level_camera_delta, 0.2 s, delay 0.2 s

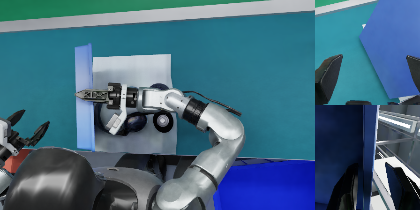R -296 548 78, -96 -29 4, 29 -96 1, 31. L -477 623 26, 33 60 73, 92 -3 -39, 82. Camera 850, -20 98 9, 98 20 0

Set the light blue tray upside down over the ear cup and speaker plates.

R522496501500500482532 L500500500500500500501
